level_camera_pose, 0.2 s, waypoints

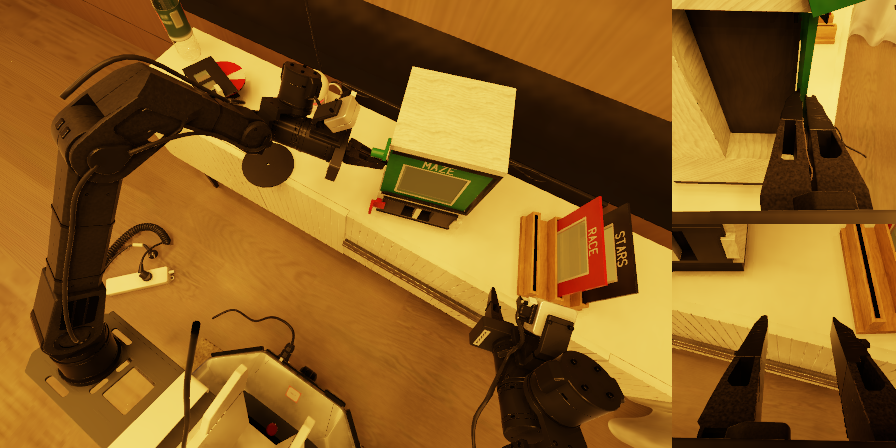R 271 504 74, 27 48 84, 95 0 -31, 36. L 76 461 304, 94 21 -28, -28 1 -96, 0. Camera 919, 0 92 38, 100 0 0
R568626268527548584595500469036 L519615326594521472472501404000

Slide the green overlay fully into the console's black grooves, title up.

R567628267527550582595499469036 L521615325593521472471500404000
